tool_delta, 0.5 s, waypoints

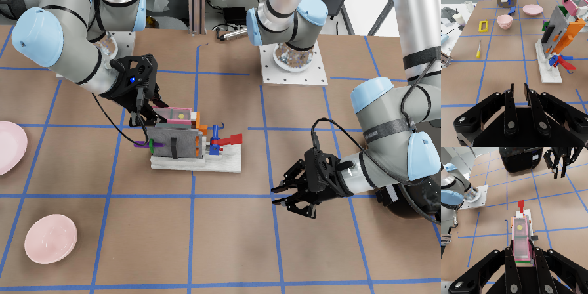R -105 583 403, 50 86 14, -3 17 -98, 36. L 180 652 220, -64 77 1, 1 0 100, 27. Camera 823, 6 88 47, 100 -7 0

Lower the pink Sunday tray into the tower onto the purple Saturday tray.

R492503508500500500464 L500500500500500500501
